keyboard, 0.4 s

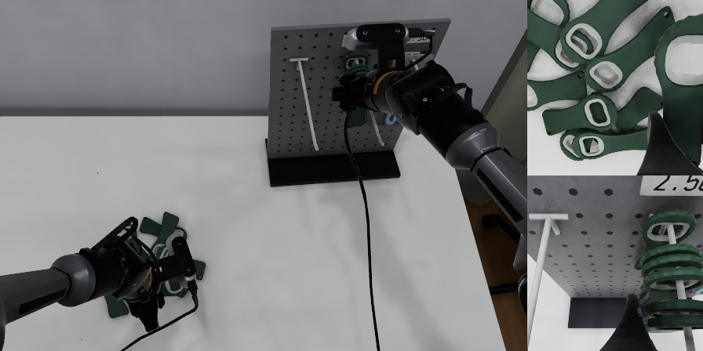R 172 526 504, -7 70 71, 100 0 9, 58. L -198 761 234, -7 99 15, 38 16 -91, 30. Camera 844, 1 84 54, 100 -1 0

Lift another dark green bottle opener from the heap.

R> d6 r19 s55 k1 e1 z10 L> d69 r44 s4 i8 e1 l9 x14
